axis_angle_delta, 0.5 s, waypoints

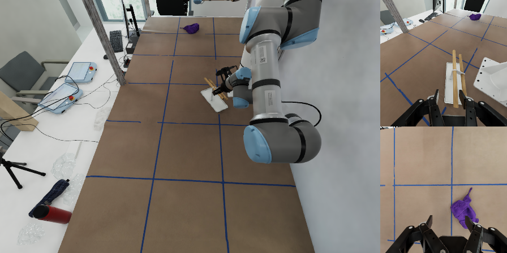R 491 -782 203, 1 8 -100, -2 -100 -8, 87. L 225 269 183, 29 -47 -84, -84 -55 1, 56. Camera 361 1117 1010, 4 -57 -82, -100 -4 -2

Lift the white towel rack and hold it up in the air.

left position: -2.7 -2.4 -1.6; rotation: -0.41 -0.42 -0.81 3.1; gripper: 5.7
